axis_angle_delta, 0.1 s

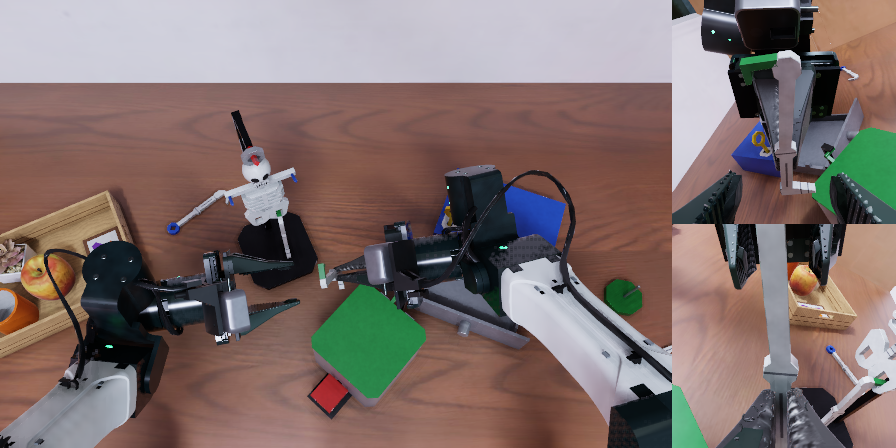R 314 -7 184, -4 96 -27, 90 15 42, 8. L 287 59 216, 19 -98 -6, -88 -14 -46, 35. Camera 74 -4 803, 44 1 -90, 0 -100 -1

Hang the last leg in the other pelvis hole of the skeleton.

right position: 0.0 0.0 0.0; rotation: -0.71 -0.07 -0.70 0.1; gripper: 0.0
left position: -0.1 -0.1 -0.1; rotation: -0.37 0.33 -0.87 0.2; gripper: 3.5
